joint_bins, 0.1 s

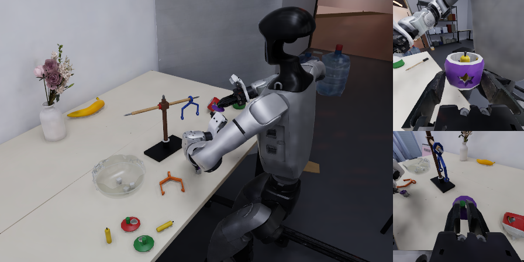R joints -1 -78 26 -21 61 -6 10, 286 -149 116, 72 60 -35, 64 -77 1, 10. L joints -45 44 -70 11 -51 -28 -75, 135 -9 105, -58 -81 -10, -81 59 -4, 60. Camera -264 889 718, 46 -72 -52, -84 -54 0

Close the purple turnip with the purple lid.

126 127 126 133 126 125 146 0 123 130 120 129 124 124 130 135
